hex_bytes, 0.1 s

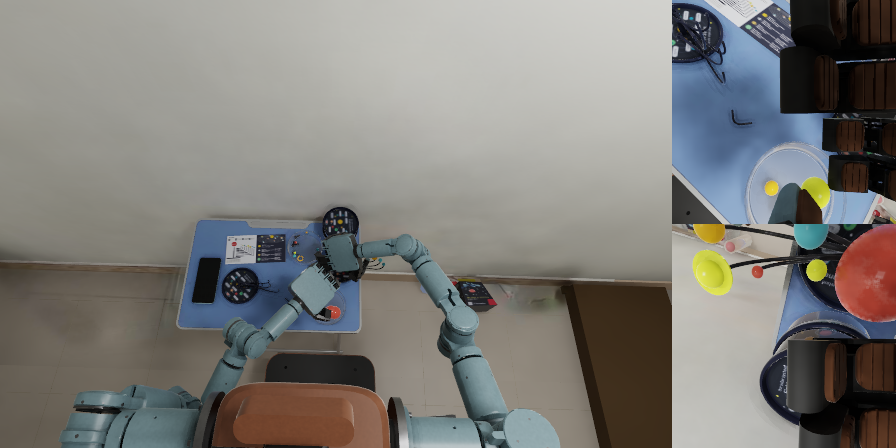R 64 1206 448, 52 70 49, 84 -33 -43, 137, tips -79 -45 123, -122 -198 97, -97 -212 92, -14 -81 61, 5 -92 53. L -34 1148 302, -31 95 5, 36 7 93, 17, tips -72 83 100, -70 110 106, -45 114 102, -12 82 62, 8 92 53. Camera 1285, 1 91 42, 100 -2 0

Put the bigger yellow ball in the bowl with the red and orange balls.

8008008008008008000C180080080080080080080080080080080080080080080078C83090C800800800E6B800800800800800800800800800800800800800800800
